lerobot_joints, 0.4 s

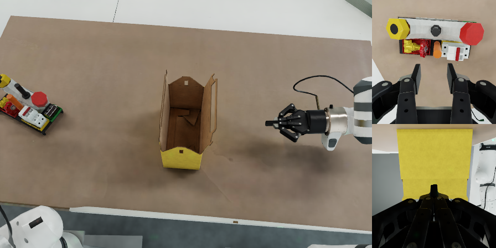R joints -11 5 -4 -141 72 89 33, 423 -250 141, -2 98 -19, -100 -2 0, 0. L joints 38 -14 -15 -123 -7 113 48, 458 612 233, 7 -1 -100, -33 -94 -2, 39. Camera 8 1 965, 43 2 -90, 7 -100 2
{"right_j1.pos": -11.0, "right_j2.pos": 4.7, "right_j3.pos": -3.8, "right_j4.pos": -140.7, "right_j5.pos": 71.7, "right_j6.pos": 88.9, "right_j7.pos": 33.0, "right_grip.pos": 0, "left_j1.pos": 38.0, "left_j2.pos": -14.3, "left_j3.pos": -15.0, "left_j4.pos": -123.1, "left_j5.pos": -6.7, "left_j6.pos": 113.4, "left_j7.pos": 48.3, "left_grip.pos": 45}

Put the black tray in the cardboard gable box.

{"right_j1.pos": -11.0, "right_j2.pos": 4.7, "right_j3.pos": -3.8, "right_j4.pos": -140.7, "right_j5.pos": 71.7, "right_j6.pos": 88.9, "right_j7.pos": 33.0, "right_grip.pos": 0, "left_j1.pos": 37.5, "left_j2.pos": -11.3, "left_j3.pos": -16.2, "left_j4.pos": -126.1, "left_j5.pos": -4.3, "left_j6.pos": 116.8, "left_j7.pos": 49.1, "left_grip.pos": 45}
